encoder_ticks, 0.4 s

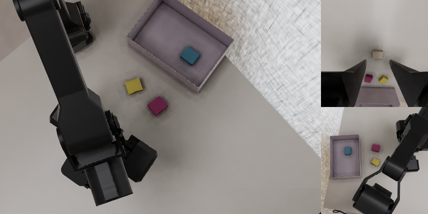R joints -16 84 50 -58 -4 54, 215 -48 51, -2 7 -100, -94 -35 0, 54. Camera 345 -28 1002, -13 9 -99, 57 82 0
1870,3006,2621,1383,2007,2658,54

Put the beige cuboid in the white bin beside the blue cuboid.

1867,3014,2608,1403,2009,2649,54
